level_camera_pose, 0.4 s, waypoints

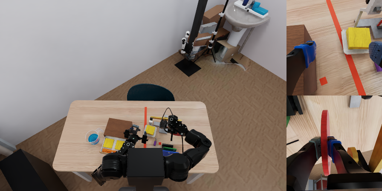R 195 1110 476, 23 97 10, 19 -15 97, 8. L -43 1125 483, 26 56 79, 95 -1 -31, 82. Camera 1279, -1 82 57, 100 1 0
R549778369523597510519485597008 L489781371526556579595499469082

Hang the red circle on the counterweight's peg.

R549778371523597509520486597000
